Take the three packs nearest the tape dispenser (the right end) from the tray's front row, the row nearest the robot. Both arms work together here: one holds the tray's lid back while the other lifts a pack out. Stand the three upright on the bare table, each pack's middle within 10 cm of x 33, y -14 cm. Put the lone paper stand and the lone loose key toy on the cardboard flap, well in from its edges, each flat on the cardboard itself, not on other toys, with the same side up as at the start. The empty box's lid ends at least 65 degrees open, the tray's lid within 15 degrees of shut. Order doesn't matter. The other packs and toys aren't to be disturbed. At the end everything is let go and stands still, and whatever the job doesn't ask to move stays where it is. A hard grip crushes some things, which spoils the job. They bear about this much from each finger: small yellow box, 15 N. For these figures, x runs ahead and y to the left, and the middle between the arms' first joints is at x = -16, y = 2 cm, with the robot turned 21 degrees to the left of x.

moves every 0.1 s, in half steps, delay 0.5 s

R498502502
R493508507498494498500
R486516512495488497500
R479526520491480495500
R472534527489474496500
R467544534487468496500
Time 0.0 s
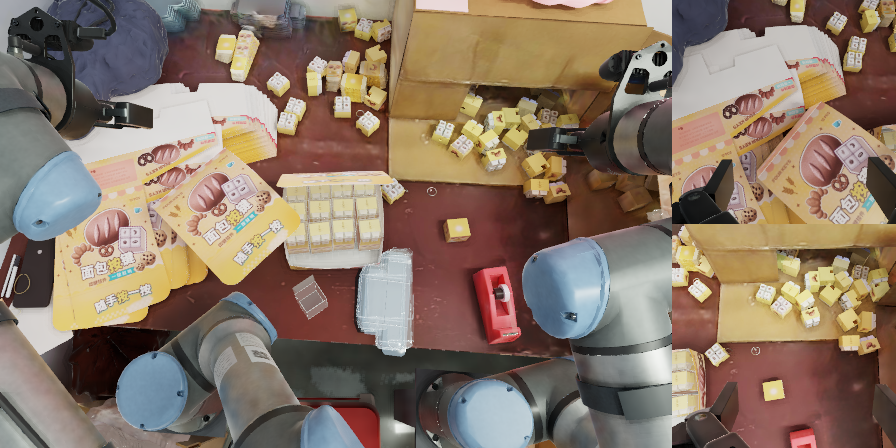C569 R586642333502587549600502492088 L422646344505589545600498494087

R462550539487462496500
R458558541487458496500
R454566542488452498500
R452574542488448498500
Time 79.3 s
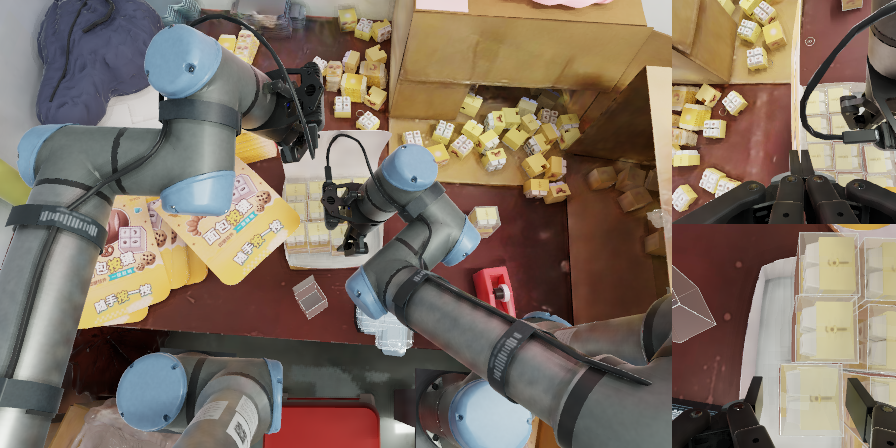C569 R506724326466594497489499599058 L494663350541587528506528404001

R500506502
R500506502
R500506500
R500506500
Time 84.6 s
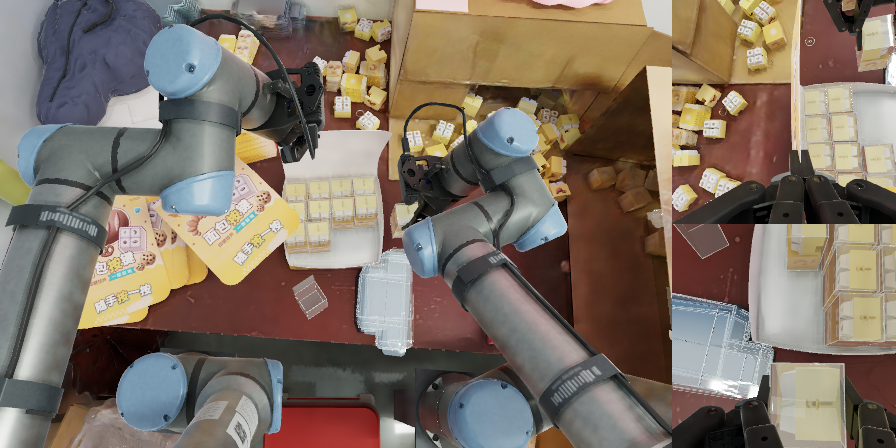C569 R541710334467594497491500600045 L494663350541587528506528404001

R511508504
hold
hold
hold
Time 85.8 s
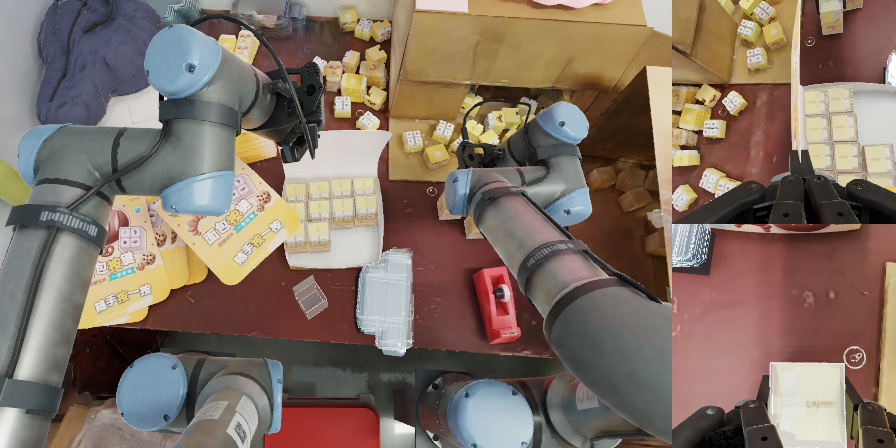C569 R570728350466594498494500600045 L494663350541587528506528404001

R501508496
R499508496
R499508496
R500506498
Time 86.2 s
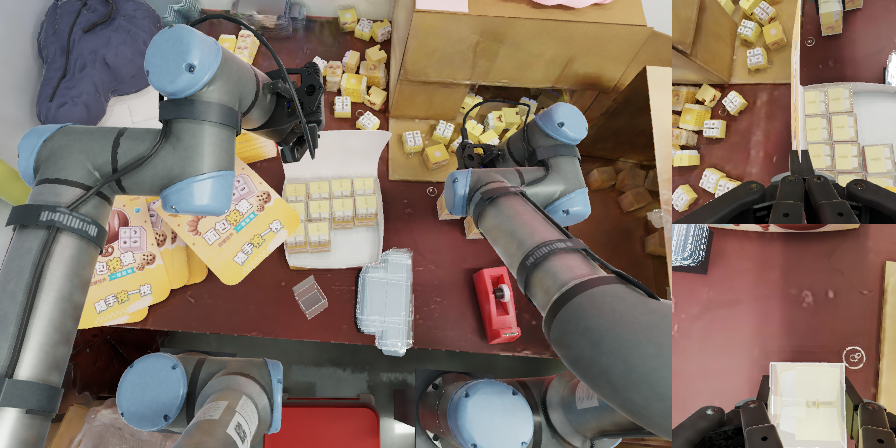C569 R570728350466594498494500600045 L494663350541587528506528404001

R500500500
hold
R500498500
hold
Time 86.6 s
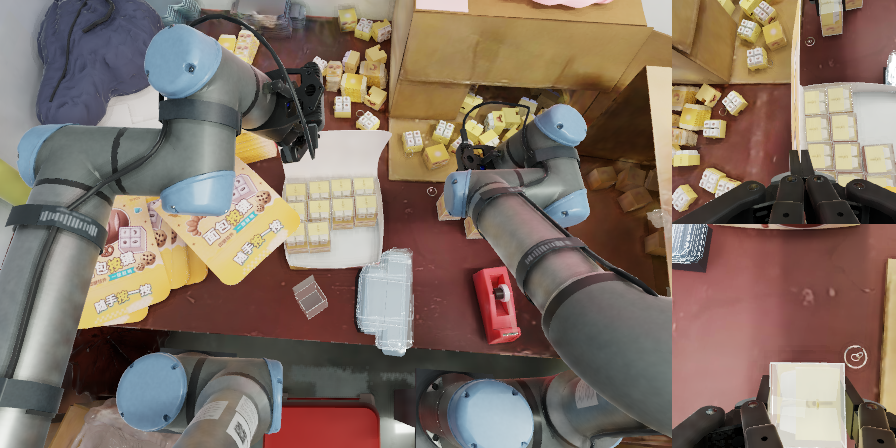C569 R570729350466594498494500600045 L494663350541587528506528404001

hold
hold
hold
R500500498500500500514
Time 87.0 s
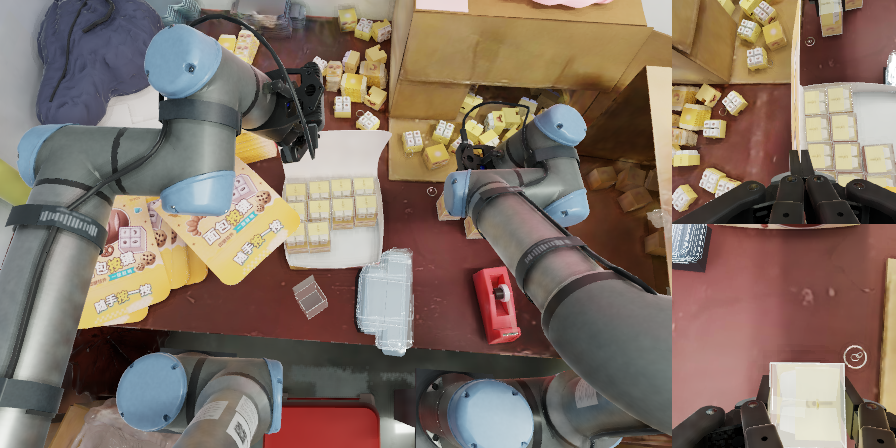C569 R570730350466594498494500600045 L494663350540587528506528404001

R500500498500500500512
R500500500500500500512
R500500500500500500508
hold
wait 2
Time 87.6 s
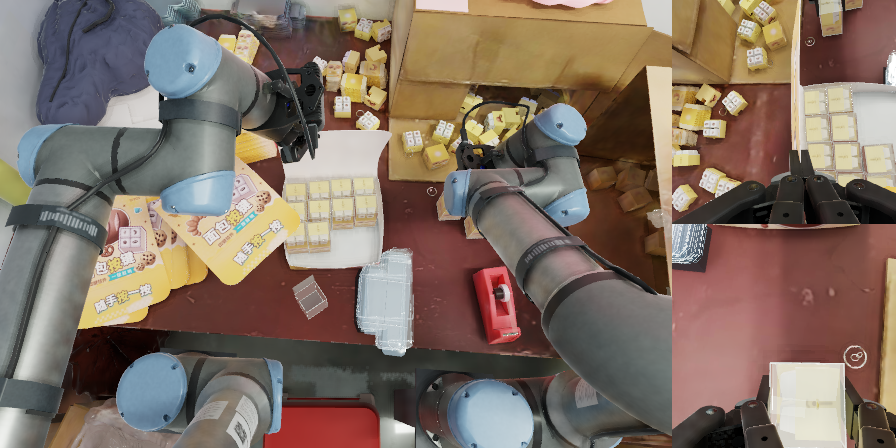C569 R570729350466594498494500600048 L494663350540587528506528404001

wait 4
R499468496
R499436494502500500500
R490418477516498501500
R483428460527496502500
R479436445533494503500
R479436445533494503500
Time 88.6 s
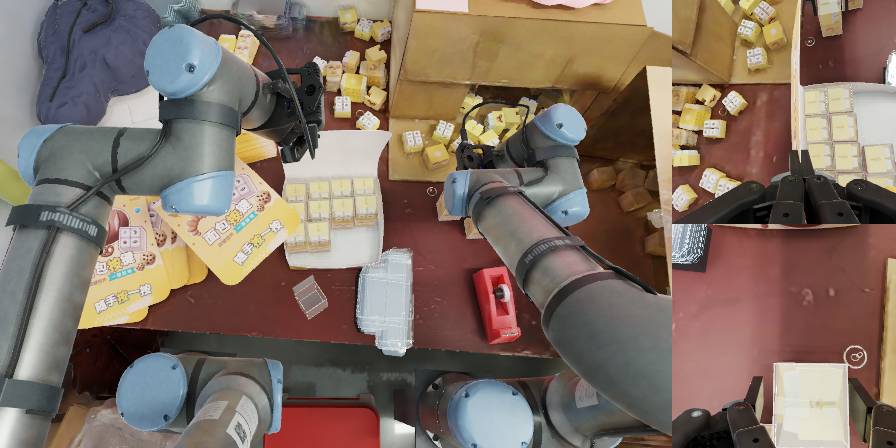C569 R570729350466594498494500600057 L494663350540587528506528404001

R486460464521496503500
R493482485509498503500
hold
hold
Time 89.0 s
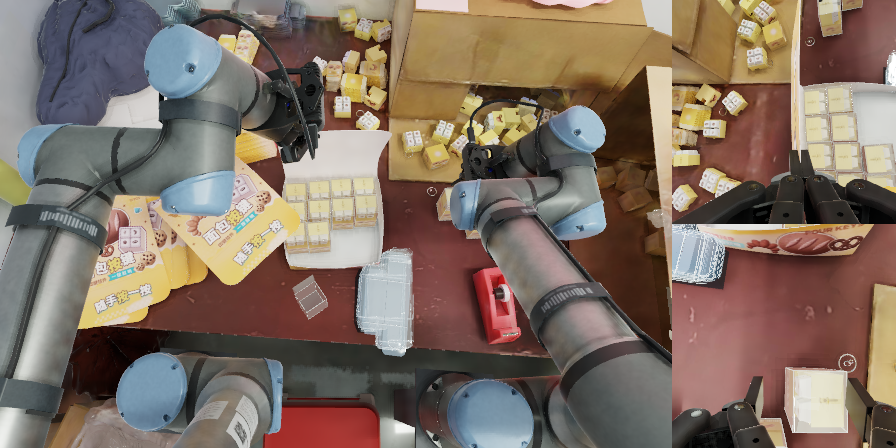C569 R568716345465594507493490599057 L494663350540587528506528404001

hold
hold
R492502501
R473506507500500498500
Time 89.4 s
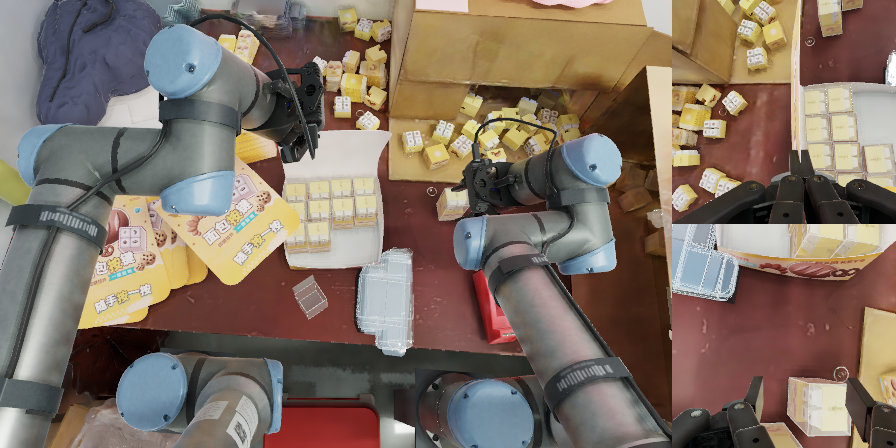C569 R566710339464592517491478597057 L494663350540587528506528404001

R443512511501498496500
R413520512501498494500
R386526511501498494500
R363528506503498493500
R347526497505498495500
R337524484506498497500
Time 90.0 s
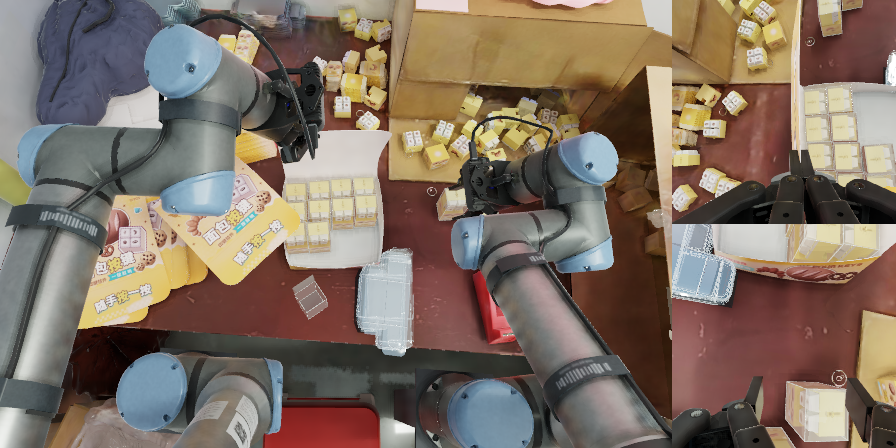C569 R563710340464592517491478597057 L494663350540587528506528404001

R335520473506500499500
R340518462507500503500
R350514452509500505500
R365512445507500507500
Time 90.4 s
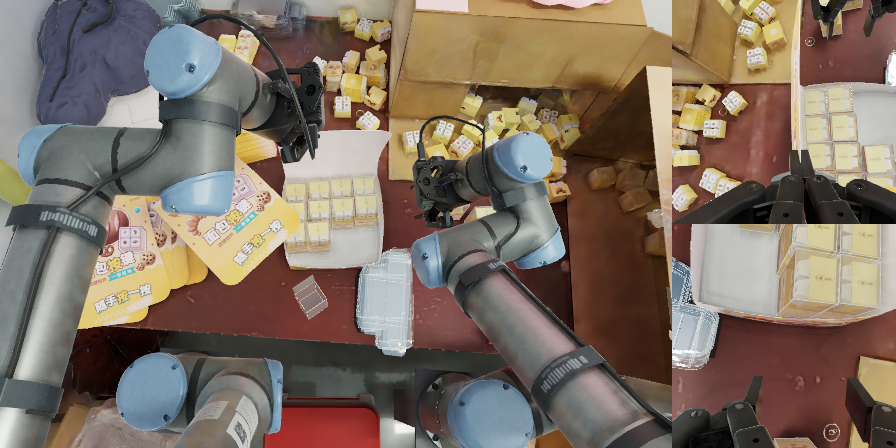C569 R542714342467593518488477597057 L494663350540587528506528404001

R388508446505500507500
R416506455503500508500
R450504470
R477502486
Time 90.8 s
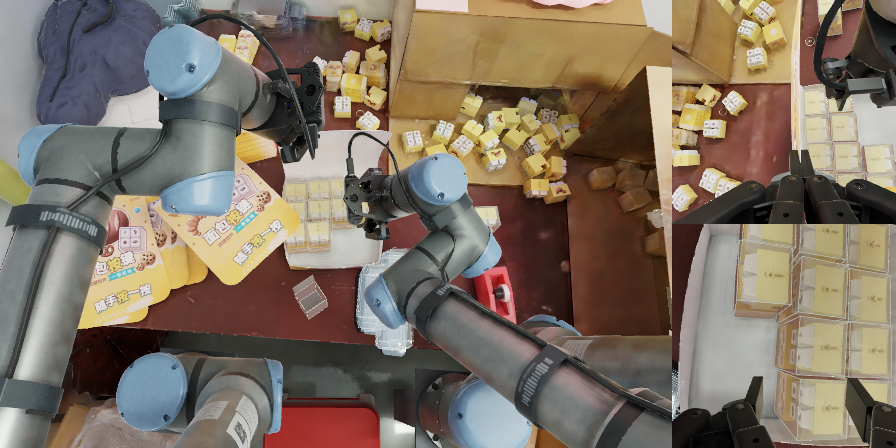C569 R513717337467592522488473596057 L494663350540587528506528404001

R495502497
hold
hold
hold
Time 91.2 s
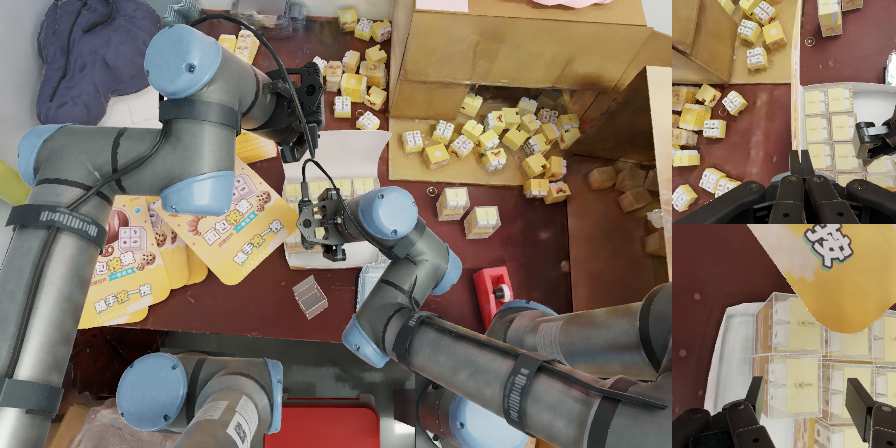C569 R494719328463590525490469595057 L494663350540587528506528404001

hold
R500508500
R500518500
R500526498
R502520498
R502518498
R500518500
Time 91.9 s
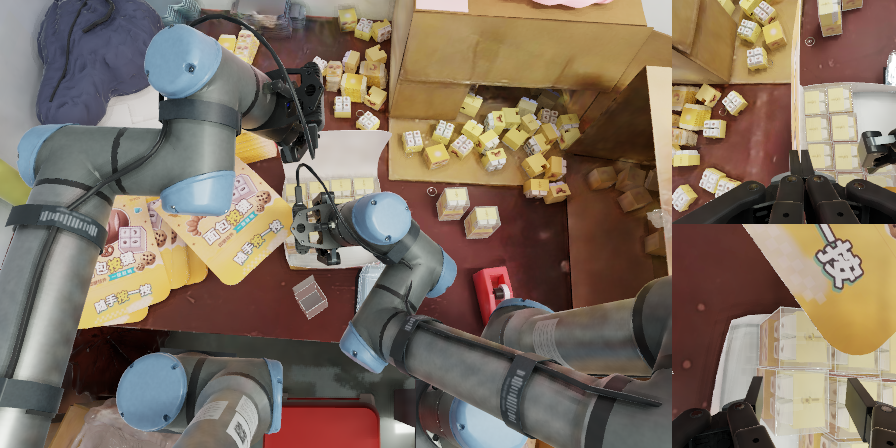C569 R492719327463589525490469595057 L494663350541587528506528404001

R500520500
R500518498
R502516498
R502512498
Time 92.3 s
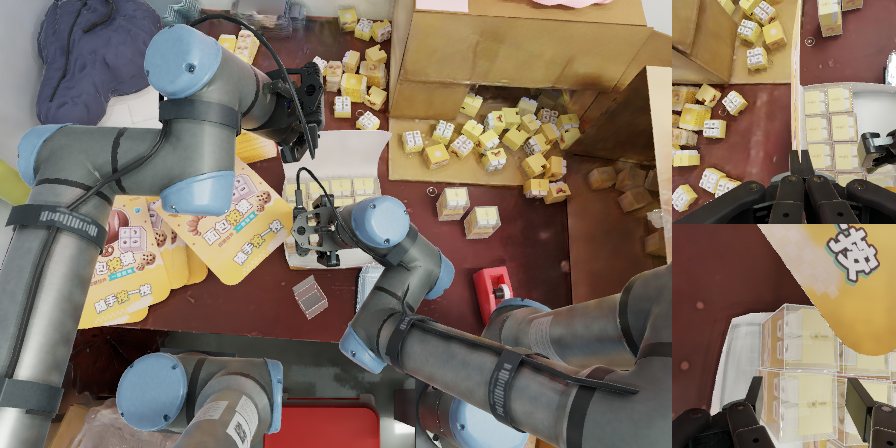C569 R492722327463589525490469595057 L494663350541587528506528404001

R502506500
R502504498
R502504498
R502504498
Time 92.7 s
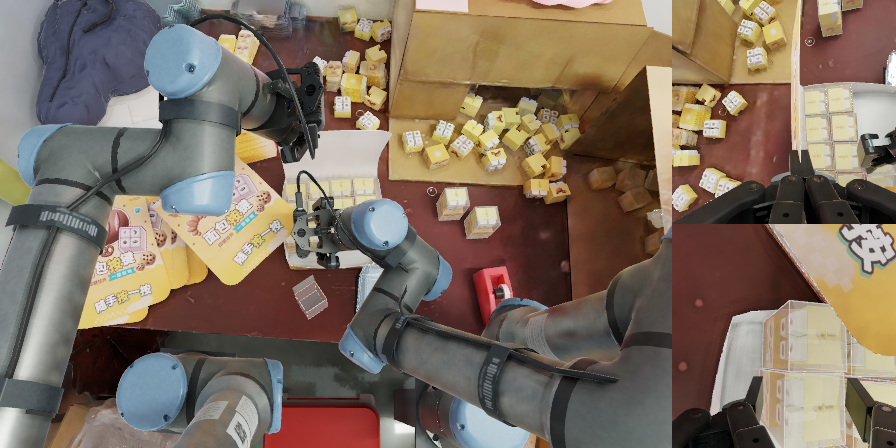C569 R492725327463589525490469595057 L494663350541587528506528404001

R503504495
R503504491
R503502491
R504502489
R504502489
R504504489
R503504491
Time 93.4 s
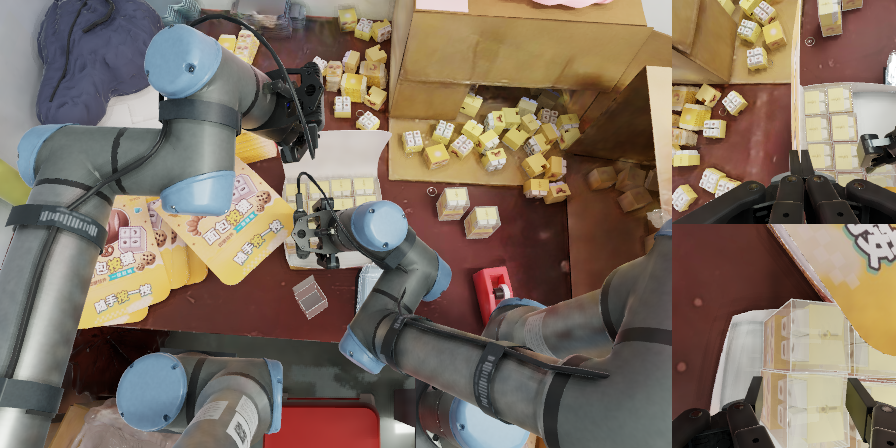C569 R492726327462589525490469594058 L494663350540587528506528404001

R503504491
R503502491
R503502491
R505502491
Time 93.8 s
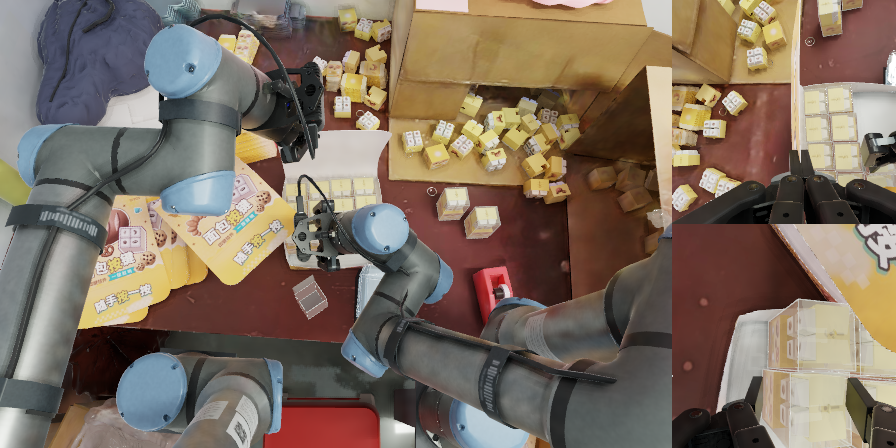C569 R492726326462589525490469594058 L494663350540587528506528404001

R503502491
R503502491
R503502493
R503502493
